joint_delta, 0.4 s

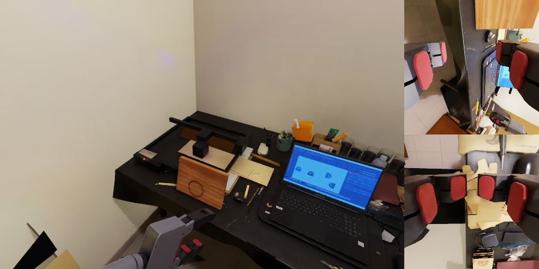R joints 154 -36 67 30 46 -100 -6, 372 -842 57, -2 7 -100, 51 86 5, 3. L joints -71 -94 152 -123 29 62 -101, 529 1 101, 61 -55 -57, 43 -38 82, 106. Torso joints 582. Base. Camera 130 1 802, 83 0 -56, 0 -100 -1

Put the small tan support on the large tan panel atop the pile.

R512497493471500513484497 B500500500
